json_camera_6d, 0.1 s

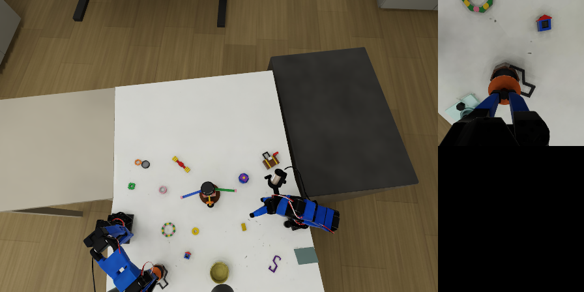R 143 193 806, -52 11 85, 81 -26 53, 114. L -199 409 724, 1 34 94, 89 43 -17, 13. Camera 894, -1 -33 -94
{"right": {"position": [0.143, 0.193, 0.806], "rotation": [-0.277, -0.960, -0.050, 0.806, -0.260, 0.531], "gripper": 0.114}, "left": {"position": [-0.199, 0.409, 0.724], "rotation": [0.460, -0.838, 0.295, 0.888, 0.428, -0.168], "gripper": 0.013}}

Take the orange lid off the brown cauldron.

{"right": {"position": [0.143, 0.193, 0.806], "rotation": [-0.277, -0.960, -0.050, 0.806, -0.260, 0.531], "gripper": 0.114}, "left": {"position": [-0.204, 0.419, 0.719], "rotation": [0.476, -0.828, 0.296, 0.879, 0.439, -0.184], "gripper": 0.000}}
